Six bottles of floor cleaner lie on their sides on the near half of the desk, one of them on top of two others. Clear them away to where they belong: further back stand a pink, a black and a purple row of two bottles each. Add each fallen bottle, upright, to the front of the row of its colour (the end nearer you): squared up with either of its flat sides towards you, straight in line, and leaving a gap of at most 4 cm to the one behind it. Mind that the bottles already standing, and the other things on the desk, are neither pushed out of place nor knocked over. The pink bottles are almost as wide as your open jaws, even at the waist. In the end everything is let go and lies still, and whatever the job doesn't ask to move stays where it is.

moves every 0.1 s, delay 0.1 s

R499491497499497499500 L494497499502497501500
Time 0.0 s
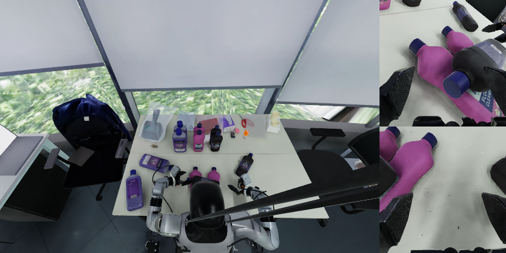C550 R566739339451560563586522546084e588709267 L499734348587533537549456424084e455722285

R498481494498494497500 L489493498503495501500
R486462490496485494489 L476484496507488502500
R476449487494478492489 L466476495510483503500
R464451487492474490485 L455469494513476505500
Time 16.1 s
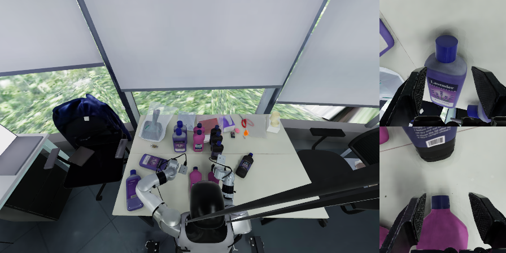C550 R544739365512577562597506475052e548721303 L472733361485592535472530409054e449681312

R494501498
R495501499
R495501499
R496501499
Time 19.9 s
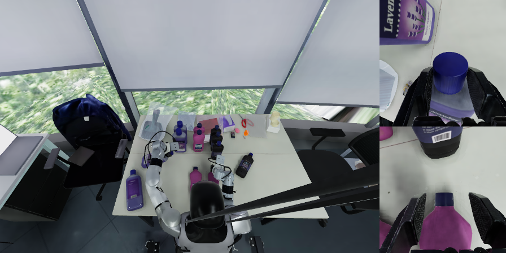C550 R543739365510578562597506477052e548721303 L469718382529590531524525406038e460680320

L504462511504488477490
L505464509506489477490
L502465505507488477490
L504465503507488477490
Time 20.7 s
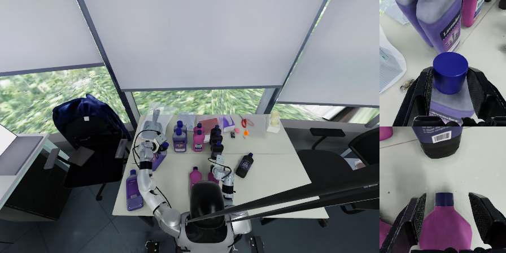C550 R543739365510578562597506477052e548721303 L463702384549567557565516426038e449679312

L517463484513492478490
L518462482514493478490
L520462478515494478490
L521462477516495478490
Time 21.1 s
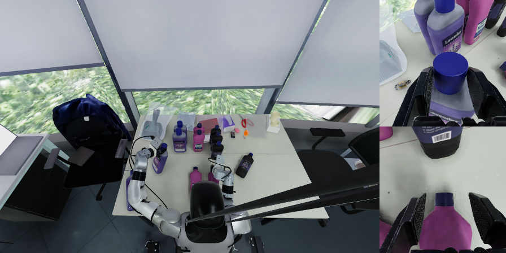C550 R543739365510578562597506477052e548721303 L462698377549550571579509439038e440682300

L521463477517498480490
L522464477517501481490
L522466481516503483490
L518466485514503486490
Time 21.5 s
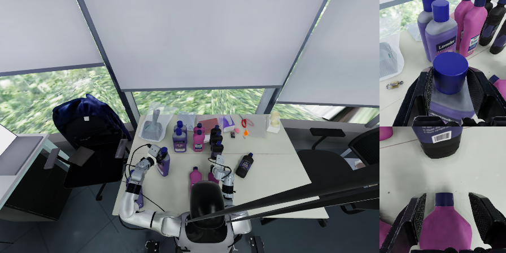C550 R543739365510578562597506477052e548721303 L464696369550535579584503445038e436682288

L516468491512504489490
L512469496511504492490
L508471500510503494490
L507471502510502496490e501493499
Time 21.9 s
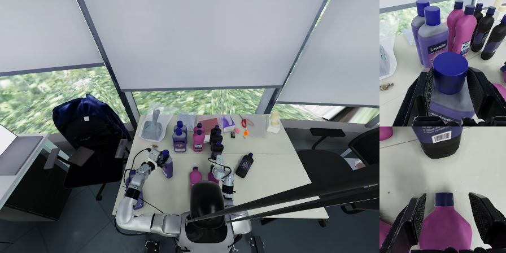C550 R543739365510578562597506477052e548721303 L466696366553531579583498444038e435680283

L507471502510502496490e501493499
L507472503510502496490
L505472503510502496490
L504474503509501497490
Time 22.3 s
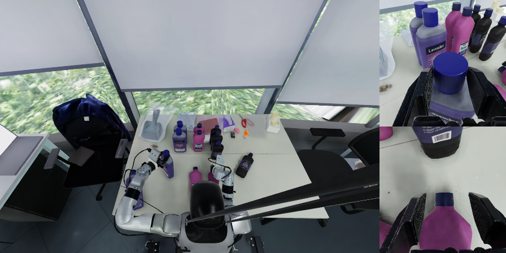C550 R543739365510578562597506477052e548721303 L468694366555528579582498443038e435679283

L503480502507501498490
L502489502504501499490
L500497501
hold
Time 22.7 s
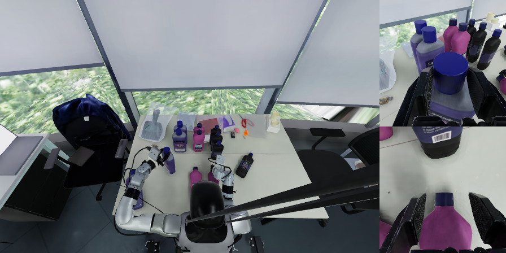C550 R543739365510578562597506477052e548721303 L469688366557521579581501441038e435679283

L498504500
L499503500
hold
hold
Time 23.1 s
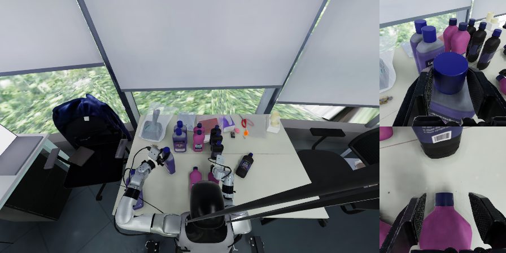C550 R543739365510578562597506477052e548721303 L469689366557522579581500442038e435679283

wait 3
L500497501501499500490
L501495501
L503491504503495499490
L505488508504492498490
L508489512503486497490
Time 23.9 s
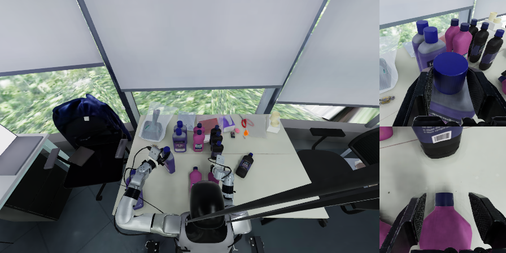C550 R543739365510578562597506477052e548721303 L469687368552521583584502446038e435680285

L509494515502482497490
L509504516499478498490
L509511516496477499490
L508512516496477500490
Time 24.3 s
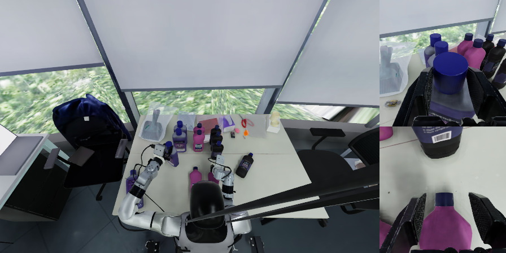C550 R543739365510578562597506477052e548721303 L472684374531516594595499468038e437684291

L509511515497477500490
L509510516497476501490
L509510516497474502490
L510509517497473503490
